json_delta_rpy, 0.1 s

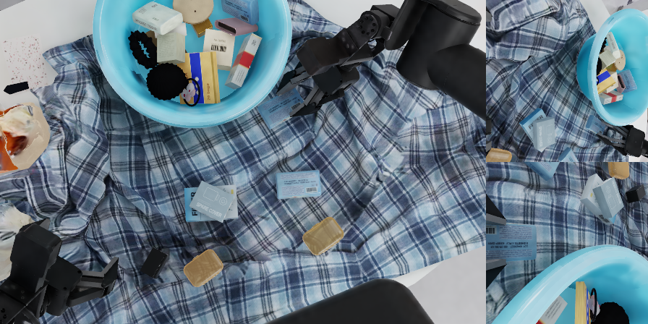R 429 -151 35, -13 68 -73, 98 18 0, 36. L 298 226 163, 48 -53 -70, -74 -67 0, 106. Camera 153 36 1093, 19 -7 -98, -33 -94 0

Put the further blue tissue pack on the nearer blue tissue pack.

{"right": {"position": {"x": -20.4, "y": 1.5, "z": 12.5}, "rotation": {"roll": -0.1, "pitch": 0.2, "yaw": -1.6}, "grip": 0.00}}
